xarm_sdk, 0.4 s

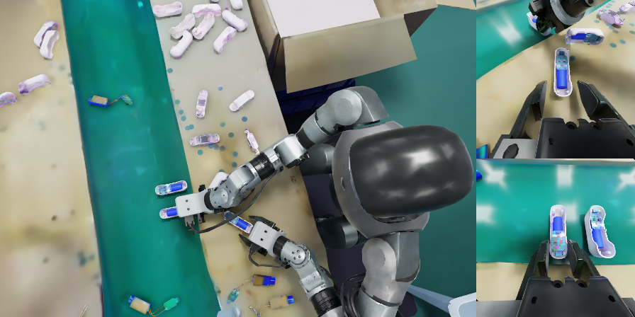R 402 -22 11, 74 5 -67, 7 -100 0, 25. L 241 51 24, 63 -51 -58, -63 -78 1, 49. Camera 266 48 864, -3 -21 -98, -99 16 0
right.set_servo_cartesian([401.5, -21.8, 11.5, 179.6, -48.2, 4.1])
right.set_gripper_position(263)
left.set_servo_cartesian([241.2, 51.4, 24.5, 179.5, -54.5, -38.5])
left.set_gripper_position(505)

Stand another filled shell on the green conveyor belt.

right.set_servo_cartesian([402.4, -20.3, 10.6, 179.4, -49.0, 4.1])
right.set_gripper_position(425)
left.set_servo_cartesian([245.0, 50.4, 20.8, 180.8, -55.3, -39.6])
left.set_gripper_position(0)
